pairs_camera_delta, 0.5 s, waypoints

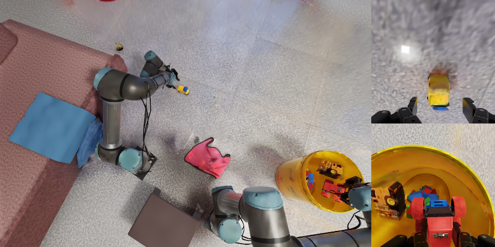R 742 323 917, 0 29 96, -49 83 -25, 38. L -69 -300 1450, 53 45 72, 39 -88 26, 69. Camera 1386, 0 -29 -96

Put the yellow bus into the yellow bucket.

R: position x=-1 y=+47 z=+150 rotation rx=+0.1 ry=+0.0 rz=-0.1 grip=-38 | L: position x=+21 y=+18 z=+31 rotation rx=+0.1 ry=-0.1 rz=-0.3 grip=+1
